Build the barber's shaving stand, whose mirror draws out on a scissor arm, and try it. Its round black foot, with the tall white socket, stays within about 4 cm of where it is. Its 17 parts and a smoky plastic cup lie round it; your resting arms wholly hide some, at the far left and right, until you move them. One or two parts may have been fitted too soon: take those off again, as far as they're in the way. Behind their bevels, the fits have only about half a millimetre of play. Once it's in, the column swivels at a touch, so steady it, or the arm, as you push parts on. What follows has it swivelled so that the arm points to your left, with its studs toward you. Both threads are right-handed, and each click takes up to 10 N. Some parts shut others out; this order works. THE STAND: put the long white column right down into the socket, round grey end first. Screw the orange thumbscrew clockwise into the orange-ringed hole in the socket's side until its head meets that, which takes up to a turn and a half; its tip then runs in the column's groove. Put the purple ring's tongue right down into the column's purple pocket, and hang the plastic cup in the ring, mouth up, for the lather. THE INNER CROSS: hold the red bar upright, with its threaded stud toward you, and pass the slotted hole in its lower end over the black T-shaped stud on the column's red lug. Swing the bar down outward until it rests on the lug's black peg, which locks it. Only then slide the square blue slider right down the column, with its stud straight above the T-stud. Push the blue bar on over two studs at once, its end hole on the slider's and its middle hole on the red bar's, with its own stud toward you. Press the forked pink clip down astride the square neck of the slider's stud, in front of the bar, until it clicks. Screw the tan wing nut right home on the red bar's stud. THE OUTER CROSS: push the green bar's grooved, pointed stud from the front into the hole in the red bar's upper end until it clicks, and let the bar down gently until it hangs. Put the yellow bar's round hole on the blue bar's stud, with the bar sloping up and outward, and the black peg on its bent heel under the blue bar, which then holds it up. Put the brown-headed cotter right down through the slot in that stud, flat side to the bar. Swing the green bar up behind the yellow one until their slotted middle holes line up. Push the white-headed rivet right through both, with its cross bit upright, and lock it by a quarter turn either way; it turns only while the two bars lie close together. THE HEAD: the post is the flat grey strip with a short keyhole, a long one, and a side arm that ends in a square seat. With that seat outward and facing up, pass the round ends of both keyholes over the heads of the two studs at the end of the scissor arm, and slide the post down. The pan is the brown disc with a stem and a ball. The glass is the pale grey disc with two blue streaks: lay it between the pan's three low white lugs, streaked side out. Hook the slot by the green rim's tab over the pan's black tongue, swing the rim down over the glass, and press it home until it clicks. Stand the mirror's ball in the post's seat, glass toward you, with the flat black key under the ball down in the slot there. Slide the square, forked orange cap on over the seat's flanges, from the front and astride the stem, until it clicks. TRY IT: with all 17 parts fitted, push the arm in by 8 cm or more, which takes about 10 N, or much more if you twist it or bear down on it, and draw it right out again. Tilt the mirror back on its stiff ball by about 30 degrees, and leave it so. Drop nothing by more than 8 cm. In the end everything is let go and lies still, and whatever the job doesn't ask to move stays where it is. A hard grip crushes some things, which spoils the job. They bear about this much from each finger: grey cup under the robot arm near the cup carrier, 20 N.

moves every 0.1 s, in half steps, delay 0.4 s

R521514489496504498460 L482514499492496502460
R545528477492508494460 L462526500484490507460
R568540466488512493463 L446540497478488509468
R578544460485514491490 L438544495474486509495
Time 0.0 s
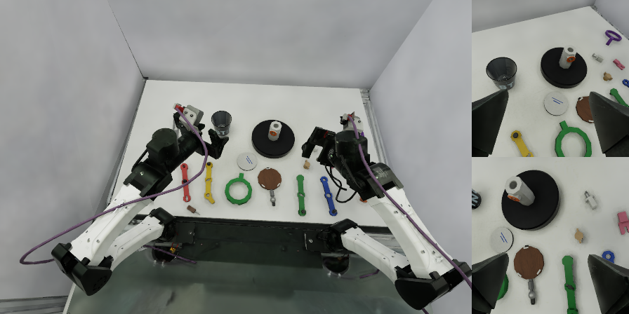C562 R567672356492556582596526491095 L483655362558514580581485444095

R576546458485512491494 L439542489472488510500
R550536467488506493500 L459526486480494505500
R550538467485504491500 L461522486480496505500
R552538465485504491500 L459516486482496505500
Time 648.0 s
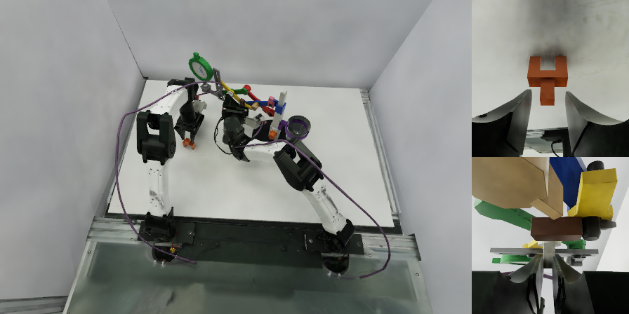C562 R491684423513493599499600507012 L448718393498600495595501468039

hold
L500498502502502500461
L500498500502500500461
L500496500500500500475
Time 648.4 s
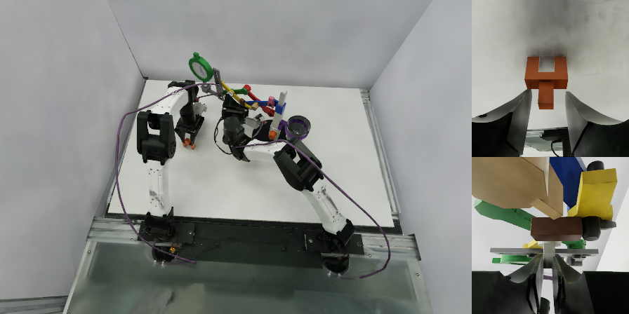C562 R491684423513493599499600507012 L447720392497600493595500468039

L500496500500500500486
L500496500500500500486
L500496500500500500486
hold
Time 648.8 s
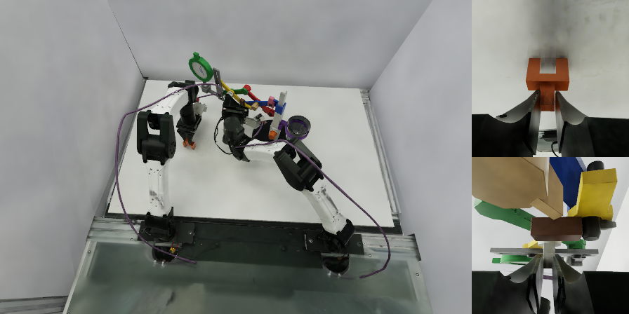C562 R491684423513493599499600507012 L447721392497600493595500468016

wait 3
L500484492
L499472482
L500450472506502498490
L500430462510502495490
L501428482523502489490
L502438508537504482490
L508458528543506476490
L509474546548506471490
L509478560552506467490
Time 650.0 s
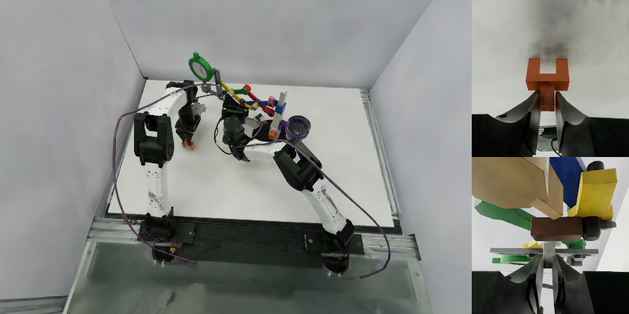C562 R491684423513493599499600507012 L447716389498600496595501468016

L514476565556508467490
L516468571560508467490
L518462575562510466490
L520458577564510464490
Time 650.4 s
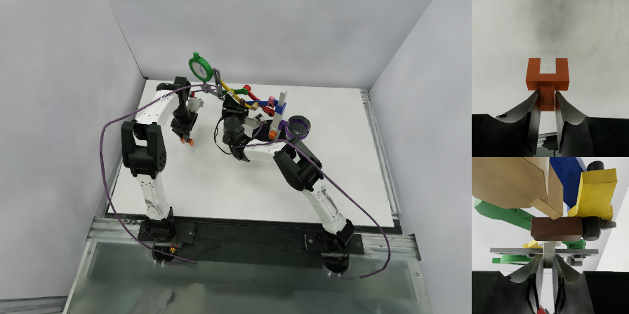C562 R491684423513493599499600507012 L447710389506599512594499466016

L518456579564510464490
L518456579566510466490
L520452579566512466490
L521446581568512466490
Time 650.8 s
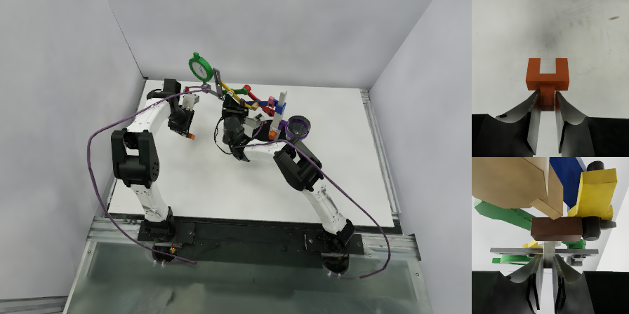C562 R491684423513493599499600507012 L447708394518593533593495463016

L521440581570512466490
L518434579570512466490
L518430577570512468490
L518426573568512468490
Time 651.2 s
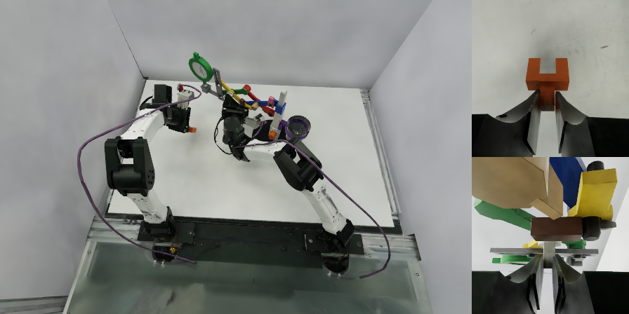C562 R491684423513493599499600507012 L447707400530580552591491460016

L518422571566510468490
L518424565564510468490
L517428561560510469490
L515438553556510471490
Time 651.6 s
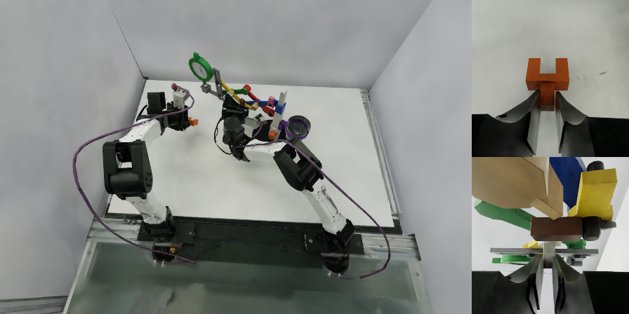C562 R491684423513493599499600507012 L448705408541561568589491455016

L513450547549510473490
L510458539543510476490
L510456535541510480490
L512456531537510482490
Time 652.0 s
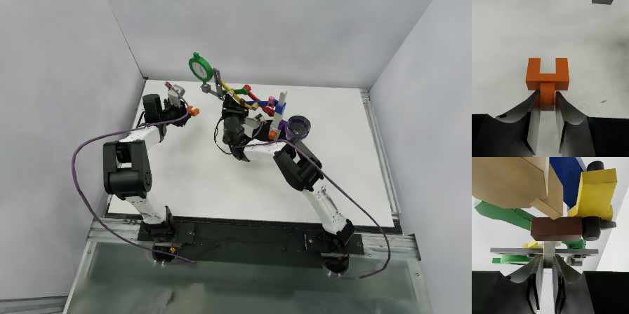C562 R491684423513493599499600507012 L449699415548538579587492451016

L512462527533508484490
L518468531527508486490
L520474531521506489490
L524476533518506491490
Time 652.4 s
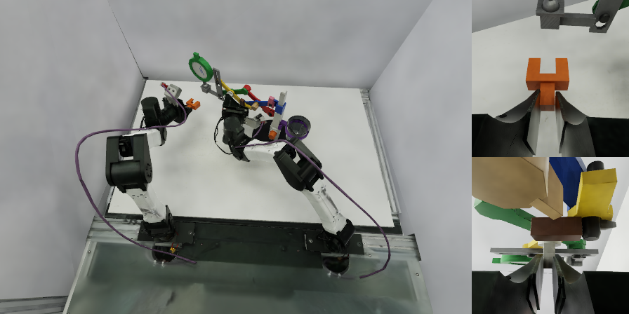C562 R491684423513493599499600507012 L450696420552520583585493448016

L518470527516504493490
L520462531516504495490
L520460531516504495490
L520464533514504495490
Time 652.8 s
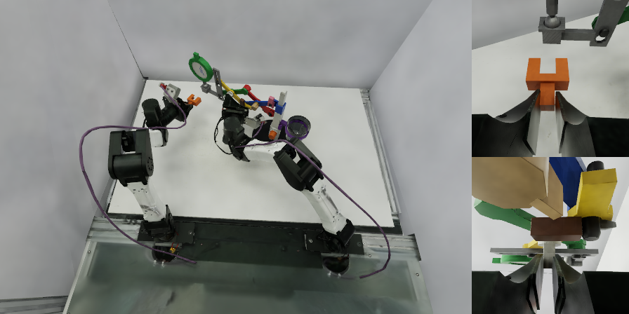C562 R491684423513493599499600507012 L450696423554512584584493447016

L518472533512502495490
L518476531510502495490
L518476531510500495490
L513476525510500495490
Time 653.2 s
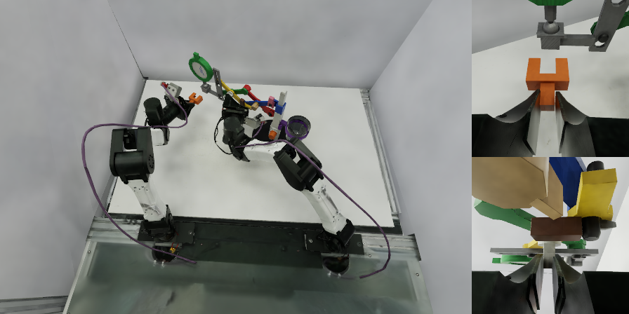C562 R491684423513493599499600507012 L452695426555510583584493446016

L511478521510500495490
L507480518508500496490
L507480518508500496490
L507478516510502495490
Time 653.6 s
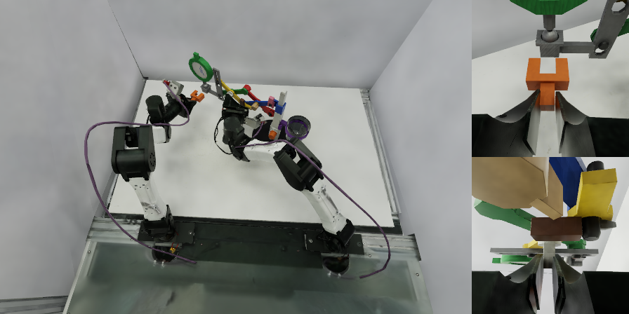C562 R491684423513493599499600507012 L454694428555509583583493445016

L507478516510502495490
L507480514508502496490
L506482508508502498490
L504486504
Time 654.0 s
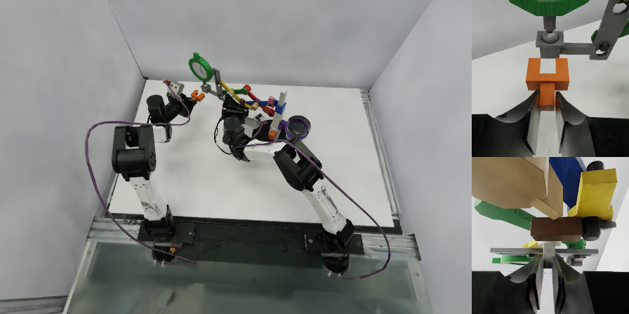C562 R491684423513493599499600507012 L454694429555509583584493446016

L502492502
hold
hold
L500504498
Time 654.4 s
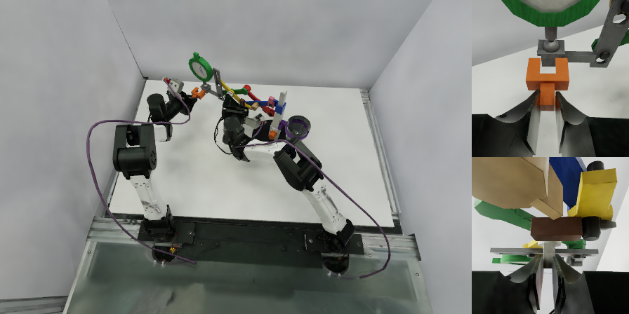C562 R491684423513493599499600507012 L455692430555505583583493445016

L502504498
L500504498
L500504498
L500504498
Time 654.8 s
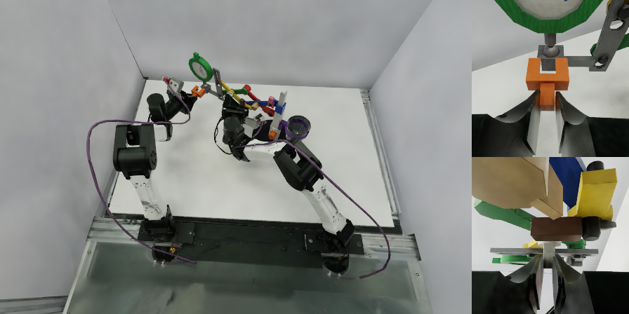C562 R491684423513493599499600507012 L455691431555504583583494445016

L502504498
L500504498
L500504498
L500504498
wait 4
L504504504
L506504508
L511504511
L513500515
L511496513
L505494510
L498494508
L496494508
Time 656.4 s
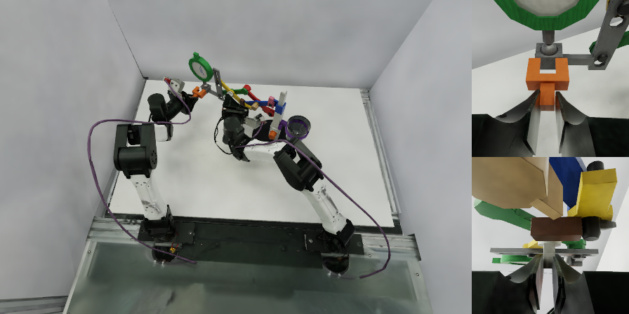C562 R491684423513493599499600507012 L456692431556505583583494444016

L496494508
L496494508
L498494506
L498498504
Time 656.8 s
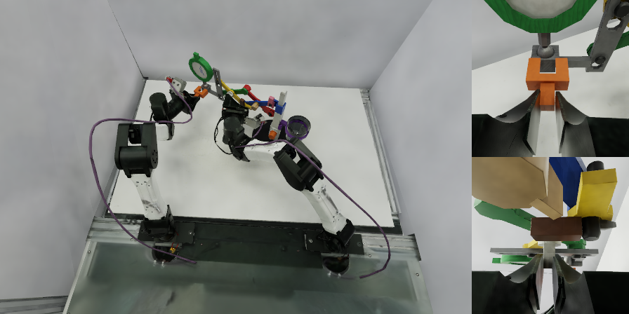C562 R491684423513493599499600507012 L457692431557505582582494443016

hold
hold
hold
hold
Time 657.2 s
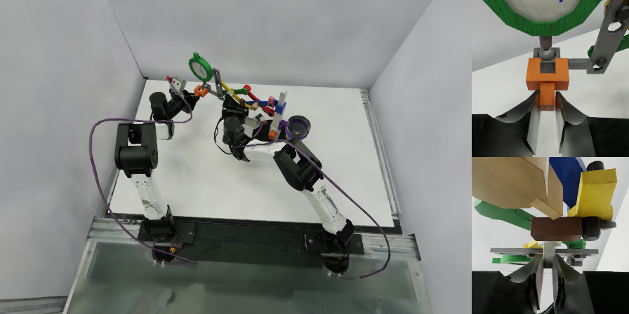C562 R491684423513493599499600507012 L457692432557504582582494444016

hold
L500500502
L498498502
hold
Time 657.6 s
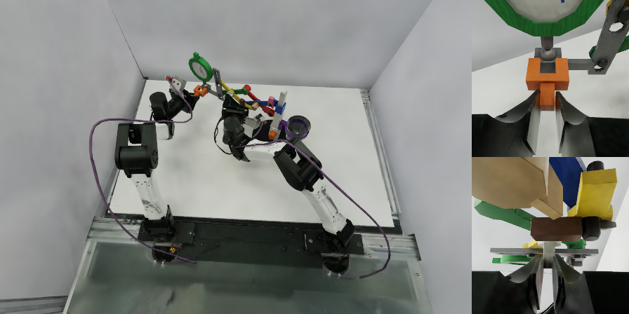C562 R491684423513493599499600507012 L457692432556504583583494444016

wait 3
L500494500
L502488500502498502490
L502490502
L504492504
L506494506502500500490
L506496506
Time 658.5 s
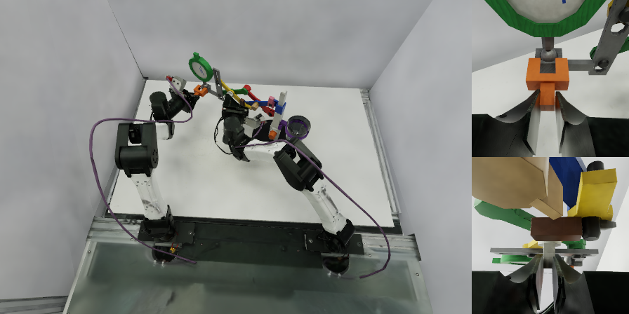C562 R491684423513493599499600507012 L457692433556505583583494444016

L506498506
L504500502
hold
hold
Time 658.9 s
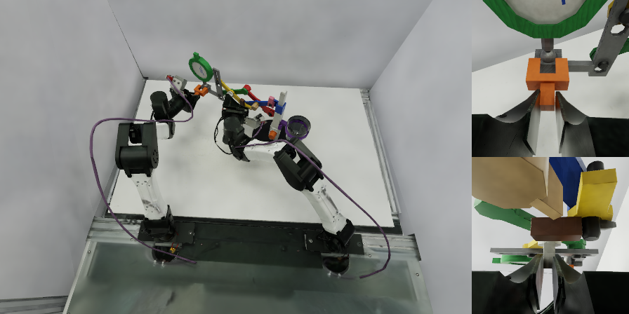C562 R491684423513493599499600507012 L457691433556505583583494445016

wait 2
L504498504
L506498506
L509498510
L509498514
L507498516
L507498516
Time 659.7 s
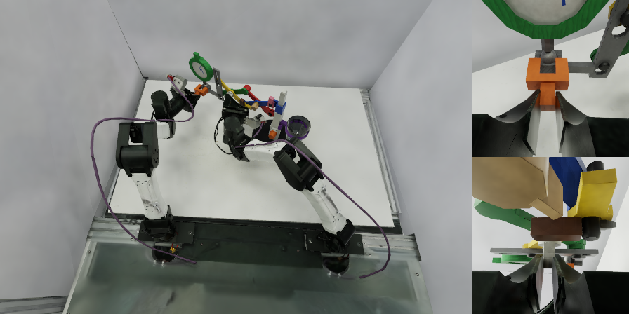C562 R491684423513493599499600507012 L458692434555505583583494445016

L509498514
L509498514
R498500496 L511500515500502500490
R498500494 L511500517
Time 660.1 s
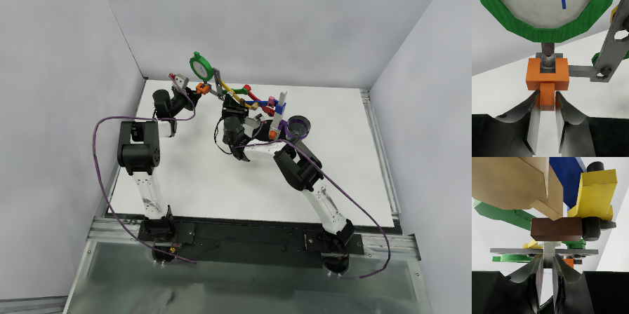C562 R491684423513493599499600507012 L459691436555504583583494445016

R500500496 L515496515
R498500494 L515492511502502500490
R496502492 L512492507
R495502490 L512494507
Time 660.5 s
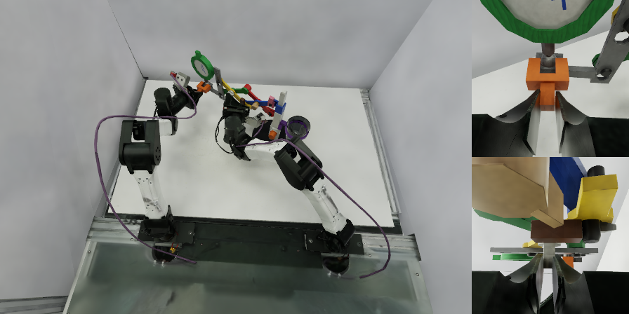C562 R492684424513493599499600507012 L460691438556504583583494444016

R495502490 L510494505
R493502490 L510494505
R495502490 L510494505
R495502490 L510494505
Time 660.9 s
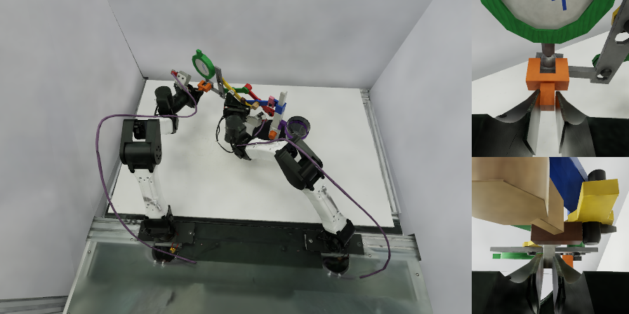C562 R492684424512493599499600507012 L461691439556504582582494444016

R493502490 L510494503
R493502488 L508494504
R493502488 L508494504
R493502488 L513494509504506500490
R493502488 L515492513504512498490
R493502488 L515492517506516498490
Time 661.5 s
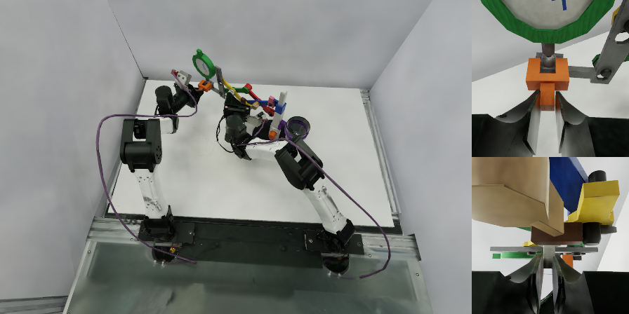C562 R492683425512493599499600507012 L461691439557504582582495444016

R491502484 L515492517506520496490
R487504481 L511494511504516496490
R485504479 L511496509504516496490
R483506477 L513496509506518496490
R483506477 L508496508506516496490
